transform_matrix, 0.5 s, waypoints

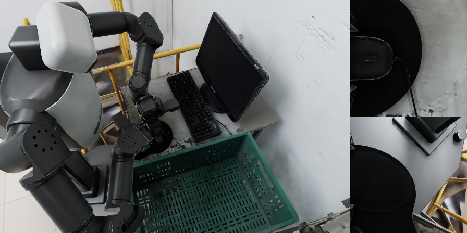R 179 -9 9, -21 22 -95, 72 69 0, 69. L 274 62 19, 5 2 -100, 39 -92 0, 69. Camera 330 -477 999, 4 55 -84, 100 -7 0
right matrix: -0.661 0.720 -0.209 0.179 0.686 0.694 0.219 -0.009 0.303 0.001 -0.953 0.009; gripper: 0.069
left matrix: 0.918 0.393 0.050 0.274 0.393 -0.919 0.021 0.062 0.054 0.001 -0.999 0.019; gripper: 0.069

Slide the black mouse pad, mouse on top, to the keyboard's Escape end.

right matrix: -0.661 0.720 -0.209 0.179 0.686 0.694 0.218 -0.010 0.302 0.001 -0.953 0.009; gripper: 0.061
left matrix: 0.918 0.394 0.049 0.273 0.393 -0.919 0.022 0.060 0.054 -0.001 -0.999 0.019; gripper: 0.045
